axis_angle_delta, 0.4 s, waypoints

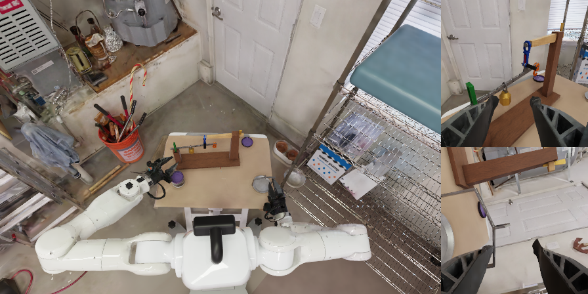R 357 -295 127, 99 16 0, 3 -20 98, 46. L 424 194 240, 72 -62 -30, -65 -76 0, 43. Camera -99 3 1283, 50 -3 -86, -3 -100 2

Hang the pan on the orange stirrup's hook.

right position: -0.7 -1.1 -0.8; rotation: 0.43 0.10 -0.90 1.7; gripper: 4.5
left position: 0.0 0.0 0.0; gripper: 4.4
